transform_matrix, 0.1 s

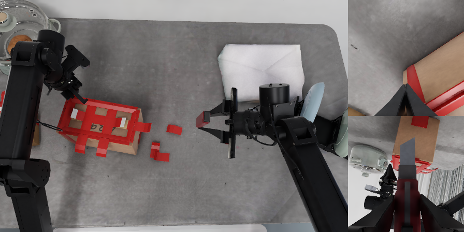R 341 -109 250, 17 85 -50, -98 8 -19, 28. L 475 259 137, 9 -9 -99, -71 -71 0, 0. Camera 147 2 880, 32 -5 -95, -2 -100 5
right matrix: 0.123 -0.978 0.171 0.341 -0.526 0.082 0.847 -0.109 -0.842 -0.194 -0.504 0.250; gripper: 0.028
left matrix: 0.703 -0.706 0.088 0.475 -0.700 -0.708 -0.094 0.259 0.128 0.004 -0.992 0.137; gripper: 0.000

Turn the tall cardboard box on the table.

right matrix: 0.123 -0.978 0.171 0.342 -0.526 0.082 0.846 -0.109 -0.842 -0.194 -0.504 0.250; gripper: 0.000
left matrix: 0.701 -0.712 0.045 0.453 -0.708 -0.702 -0.078 0.281 0.087 0.023 -0.996 0.137
